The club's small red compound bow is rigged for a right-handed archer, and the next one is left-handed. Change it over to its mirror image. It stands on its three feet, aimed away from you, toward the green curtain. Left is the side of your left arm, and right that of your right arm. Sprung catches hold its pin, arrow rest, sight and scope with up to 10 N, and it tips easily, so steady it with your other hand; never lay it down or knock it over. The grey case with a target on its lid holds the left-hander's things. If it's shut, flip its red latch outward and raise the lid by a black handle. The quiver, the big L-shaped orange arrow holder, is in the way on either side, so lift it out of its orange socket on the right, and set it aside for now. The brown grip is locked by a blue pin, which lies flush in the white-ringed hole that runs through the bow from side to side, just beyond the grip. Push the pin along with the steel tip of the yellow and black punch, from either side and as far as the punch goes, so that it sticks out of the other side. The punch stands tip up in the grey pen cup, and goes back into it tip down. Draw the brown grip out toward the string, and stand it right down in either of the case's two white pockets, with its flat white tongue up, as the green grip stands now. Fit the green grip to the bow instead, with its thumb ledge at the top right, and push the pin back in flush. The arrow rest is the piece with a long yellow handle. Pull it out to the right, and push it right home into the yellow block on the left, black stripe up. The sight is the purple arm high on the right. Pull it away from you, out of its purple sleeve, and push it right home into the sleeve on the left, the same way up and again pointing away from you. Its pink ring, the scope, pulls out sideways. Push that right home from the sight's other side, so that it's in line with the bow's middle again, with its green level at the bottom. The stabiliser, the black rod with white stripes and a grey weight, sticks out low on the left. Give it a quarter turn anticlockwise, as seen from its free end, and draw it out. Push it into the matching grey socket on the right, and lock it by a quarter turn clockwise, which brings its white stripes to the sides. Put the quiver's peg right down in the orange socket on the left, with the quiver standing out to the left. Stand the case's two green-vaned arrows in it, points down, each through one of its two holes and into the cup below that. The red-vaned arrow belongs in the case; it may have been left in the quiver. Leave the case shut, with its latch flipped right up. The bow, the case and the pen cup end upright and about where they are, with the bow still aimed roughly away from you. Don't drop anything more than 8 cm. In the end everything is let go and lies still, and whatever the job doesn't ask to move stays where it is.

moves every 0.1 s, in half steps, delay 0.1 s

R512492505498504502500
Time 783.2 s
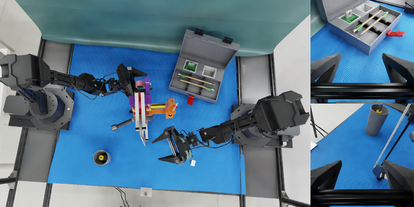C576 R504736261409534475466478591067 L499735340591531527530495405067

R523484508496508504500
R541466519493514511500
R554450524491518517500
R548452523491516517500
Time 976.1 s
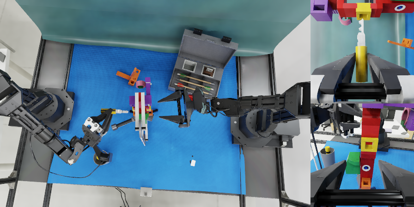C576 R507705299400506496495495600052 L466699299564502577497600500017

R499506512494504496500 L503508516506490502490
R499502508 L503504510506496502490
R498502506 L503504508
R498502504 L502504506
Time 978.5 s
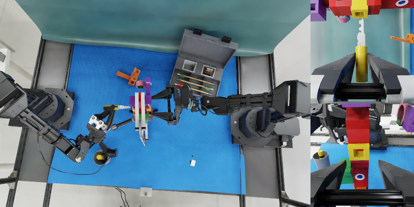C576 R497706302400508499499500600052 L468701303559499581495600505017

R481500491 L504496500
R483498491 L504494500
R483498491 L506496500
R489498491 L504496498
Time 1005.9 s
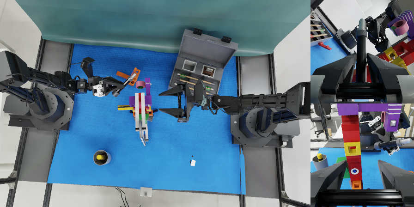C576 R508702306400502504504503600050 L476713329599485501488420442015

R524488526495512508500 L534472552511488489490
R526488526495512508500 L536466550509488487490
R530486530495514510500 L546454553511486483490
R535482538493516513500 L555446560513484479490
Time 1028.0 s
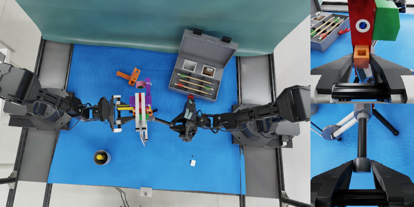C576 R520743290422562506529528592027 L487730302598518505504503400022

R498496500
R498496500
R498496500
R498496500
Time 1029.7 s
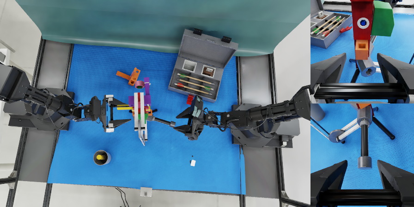C576 R524734292418557507527528592048 L479727302598517504504502400049

R461448543512504523500 L474476534494498498500
R444424550514502531500 L478464554492496499500
R432406559517500539500 L481450568492494499500
R432394563519496543488 L484438579498492498500
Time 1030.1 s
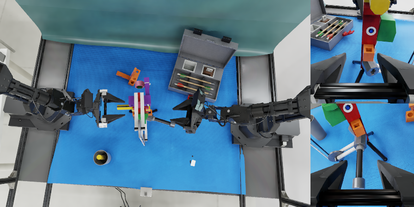C576 R519724300411543513526525593048 L474720308599515504504497400049

R436394563521494541488 L486436579504490502500
R446392556523488538493 L499428566510492503486
R452392552523484538500 L514414555514494501486
R461398549525478534500 L534406532510500499492
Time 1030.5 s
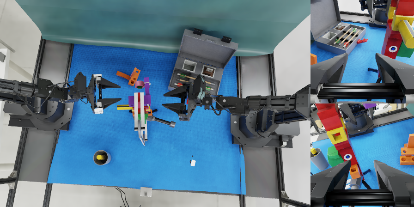C576 R510705310403518513516519597037 L472708320599515509509499400040

R471404544526474530500 L547406513504502498500
R483430535523476518500 L550424492498506496500
R490448527519478511500 L547446481494508496500
R491472515510486505500 L533470484496506498500
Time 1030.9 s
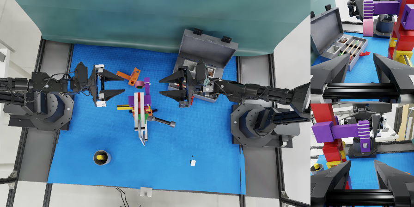C576 R507691318400502501501507600037 L477694322599513508507501400036

R492488507506494504500 L521490490
R490494503 L514498497
R490494503 L514500501
R490496505 L514502501
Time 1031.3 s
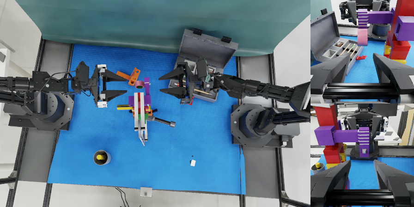C576 R507689318400501496496504600037 L479691320599512505505500400036

R492494503 L512500501
R494496502 L508500499
R496496500 L506498500
hold
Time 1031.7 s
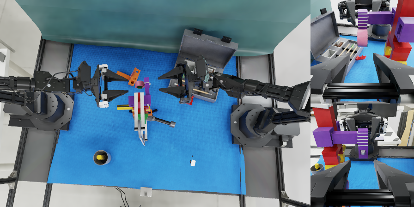C576 R506689319400500497497503600037 L481691320599513505505499400036

hold
hold
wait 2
R488500499 L508502501
R476500498 L520504501
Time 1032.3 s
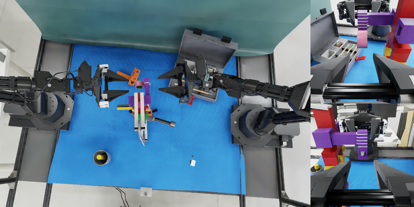C576 R506688319400500497497503600037 L481691320599513505505499400036

R468500496 L528506502
R468500496 L528504502
R472500498 L524500500
R478500498 L520500501
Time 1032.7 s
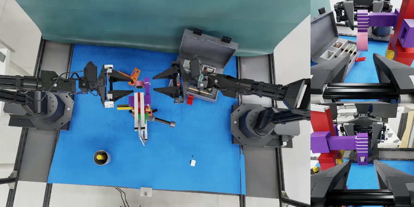C576 R501688319400500497497503600037 L486692320599513505505499400036

R484498499 L514498499
R486500499 L512500501
R484500499 L514500501
R484498499 L514500501
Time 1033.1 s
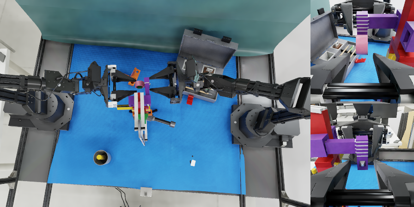C576 R498688319400500497497503600037 L488693320599513505505499400036

R484500499 L514498501
R490498499 L508496499
L502498500
hold
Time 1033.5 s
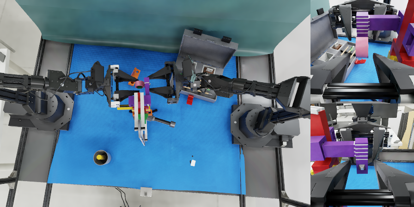C576 R496688319400500497497504600037 L490693320599513505505499400036

L500496500
hold
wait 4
R500500498500498500464 L500498500500500500464
R500500500500498500464 L500498500500500500464
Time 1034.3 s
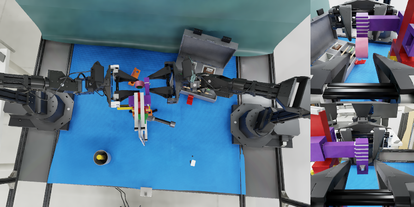C576 R496688319400500497497503600030 L490693320599513505505499400029

R500500500500498500478 L500498500500500500478
R502500500498500500484 L500498502500500500482
R502500500498500500484 L500500502500500500482
R502500500498500500484 L500498500500500500482
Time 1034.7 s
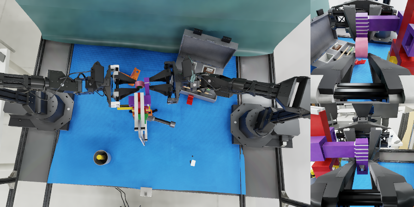C576 R495688319400500496496503600017 L490693320599513505505500400019

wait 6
L496500500
L492500501
L488500501
L484500499
L482500497
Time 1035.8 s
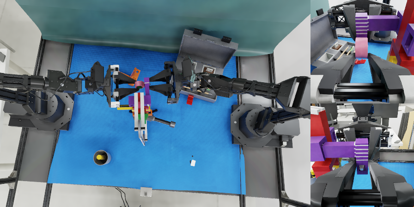C576 R495688319400500496496503600017 L490693320599513505505500400019

L480500497
L478500498
L474502500
L472502500
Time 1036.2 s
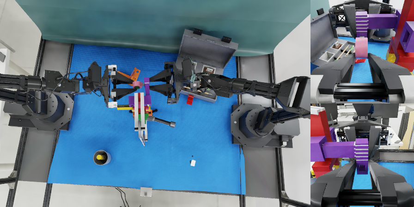C576 R496688318400500496496503600017 L488693320599513505505500400019

L472502500
L472502500
L474504500
L478512502
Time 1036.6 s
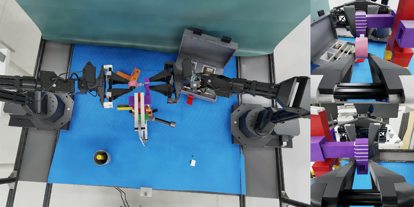C576 R496688318400500496496504600017 L484691319599512504504500400019

L478514502
L478516502
L480516503
L484516503
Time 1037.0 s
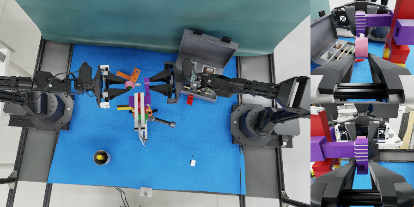C576 R496688318400500496496504600017 L482691319599511504504500400019

L490518505
L492516507
L492516507
L492516505
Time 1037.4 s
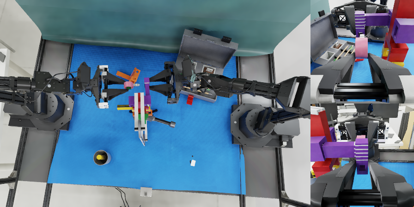C576 R496688318400500496496504600017 L481691319599511504504500400019

L494512504
L498508502
L498504502
hold
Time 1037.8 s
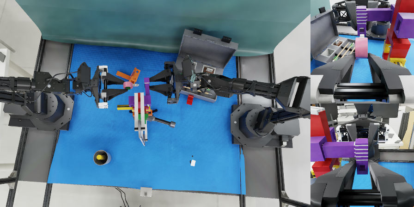C576 R496688318400500496496504600017 L480693319599513505505500400019

hold
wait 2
R500498500502500500520 L501496508504496500490
R500500500502500500520 L499494516506492502490
R500500500502500500516 L498492524510488505490
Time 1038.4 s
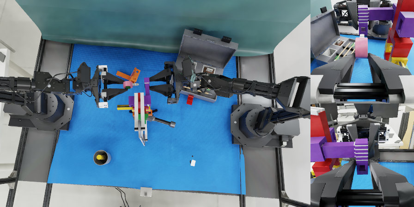C576 R496688318400500496496504600027 L480693321599513506506501400019

R498502500 L498488526513484507490
L500482526510484505490
L502478522506486504490
R520502501 L503478520506486504490
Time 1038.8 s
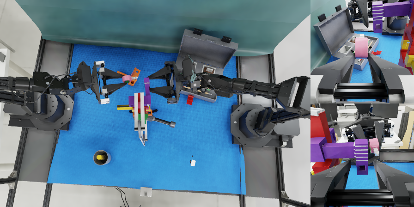C576 R496688319400500496496504600036 L478693327597517518516512402019

R538502503 L503478518506488504490
R552494522492506499500 L503478518506486504490
R555488542484512499500 L504476522508486501490
R536484560476520500500 L502474528510482503490
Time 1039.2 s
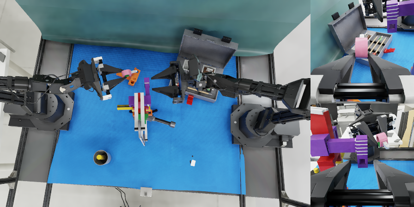C576 R502687320400500498498507600036 L478691332594520529525520405019

R515484571470524498500 L502474534515480507490
R497484570464526499500 L501476538517476509490
R491472571464526501500 L503476542519474509490
R485468569464528501506 L503478544519472511490
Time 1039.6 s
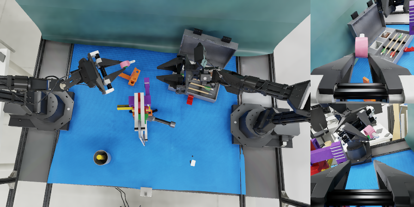C576 R505685330401503511511526596036 L476688340587520545537532413019

R483468567466528498506 L503478544521474513490
R479466564468528498500 L503478542523474512490
R474468560468528496500 L503478544523474512490
R470470554466528496500 L505476544525474512490
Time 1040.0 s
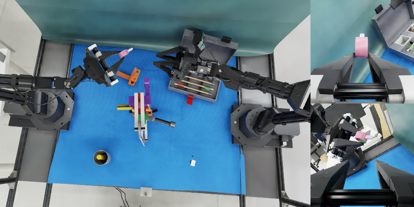C576 R503680342404508527527547584042 L474685350575520563549547427019

R467472548468526496500 L505476544525474512490
R463472547468526498500 L505474544525474512490
R461472547470528498500 L505474546525474512490
R459472547470526498500 L504474550525474512490
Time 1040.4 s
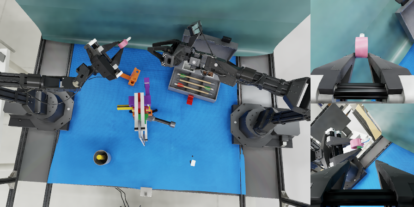C576 R498675351410517541541564565042 L473682358561516578555562444019

R459474547468526498500 L502472552527474512490
R459476549466524498500 L502472552527472512490
R455478549462522499500 L502472552527472510490
R449476548458522503500 L502470550527474510490
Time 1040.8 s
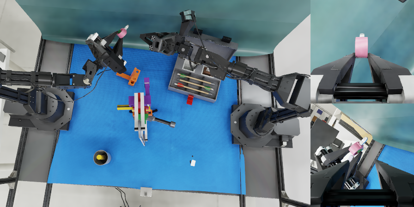C576 R493672360418527551552574543042 L472679367545508589558573464019

R447478550462524501500 L502470550527474512490
R446476550466524500500 L502470550527474512490
R447476548468524500500 L503472548527474510490
R464478531480516499500 L504476532519484507490
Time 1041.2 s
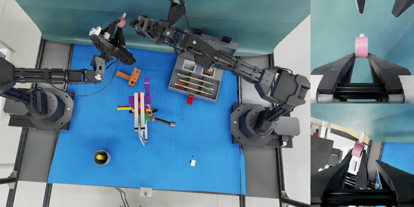C576 R484670369426541554555582514042 L470676376528497596555582486019

R474482522486512499500 L504480524514488505490
R475480518488512501500 L506480522514490505490
R473488518492508501500 L507484516510494501490
R475492516 L509484507508498499490
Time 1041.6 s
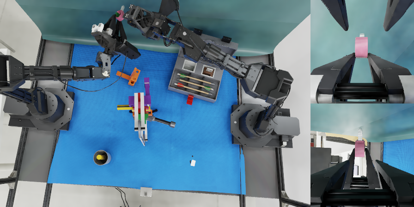C576 R479669374431548554557582498042 L470674381519490598552585498019

R483492511 L508486501
R485494511 L510486499
R487492513506500502500 L508488499
R485492513506498502500 L508488499
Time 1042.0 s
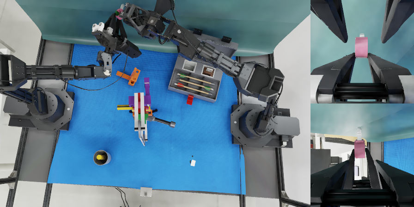C576 R476671375432550554557582496042 L470674382518488598552586500019

R487492513506498502500 L506490500
R493486511508500501500 L504496500
R493486515508500501500 L504498500
R491488515506500502500
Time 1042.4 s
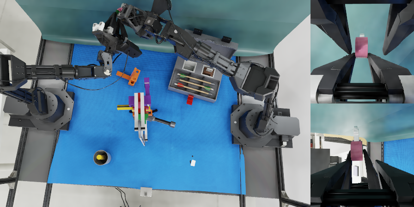C576 R474673376432550554557582497042 L471672381519487597552585501019

R491486515506500502500
R497486510506500500500
R499486508506500500500 L502500496
R500486504506500500500 L504500496
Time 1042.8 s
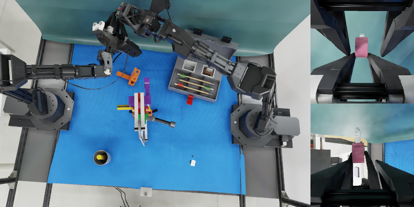C576 R473673377432549554557582496042 L470672382519487597552585501019

R500486504506500502500
R500486504506500500500
R500488504506500500500
R498490502
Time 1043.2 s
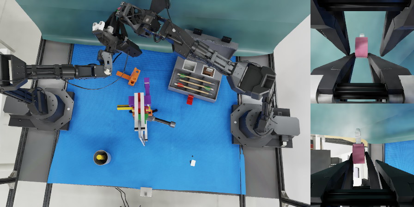C576 R473672378432549554557582497042 L470672382519487597552585501019

R500490502
R500494502
R500496500
hold
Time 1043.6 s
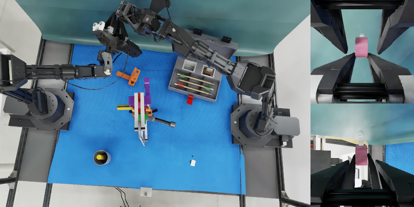C576 R473671378432548555557582498042 L471672382519487597552585501019

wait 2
R502496500502502502500
R504496502506504502500
R504496500504504502460
R502500494500500500460
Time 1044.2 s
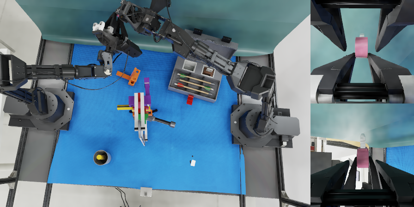C576 R473671379433546558556583500035 L471672382519487597552585501019

R503498492498500500473
R501498492498500500485
R501498492498500500485
R501498492498500500485
R502498494
R502498494
R502496494
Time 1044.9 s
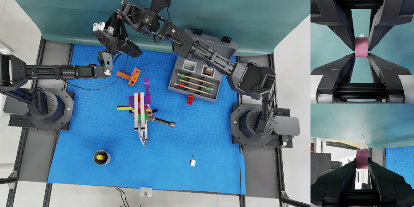C576 R473671379433547558557582499016 L471672381519487597553585501019

R500498496
R500496496
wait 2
R498498496
hold
L496502502
L496502502
hold
L498500502498500500522
L498500502498500500522
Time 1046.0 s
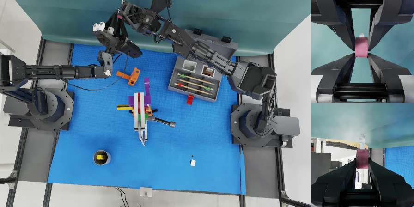C576 R474671379433547558557582499016 L471672381520487597553585501021

L498500500500498500517
R505500510
R509500517
R509498515
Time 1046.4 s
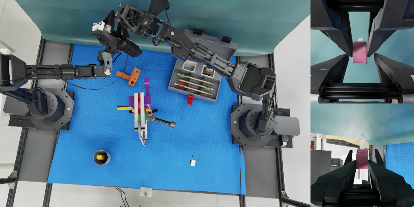C576 R472671376432547556557582500016 L470672382518487597553585501039

R509498513
R507500512 L501502480
R502498506 L495504464
L496508442496506498500
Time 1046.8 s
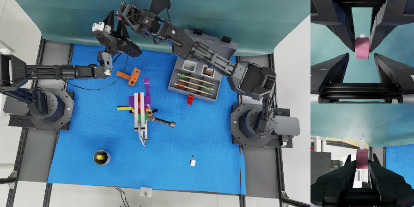C576 R473671378433547557557582499016 L470672381518487598553585502039

L493512426494512496500
R508500493504492496490 L497510432487520491500
R515502483505484490490 L504510442481524485500
R526502472509476483490 L508510451479528484500
